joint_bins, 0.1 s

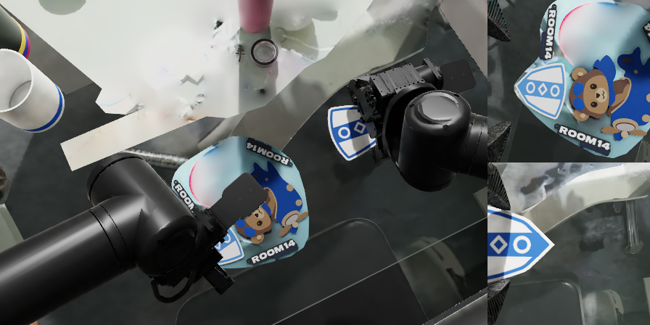R joints -10 -34 49 -94 -139 -48 -61, 305 -236 -4, 1 0 -100, -99 13 -1, 83. L joints -62 33 -107 -106 82 66 28, 235 121 53, 0 1 -100, -96 -28 0, 94. Camera 201 54 981, 14 -7 -99, -44 -90 0

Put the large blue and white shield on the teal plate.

127 127 128 125 128 127 124 205 129 134 131 129 133 125 131 251
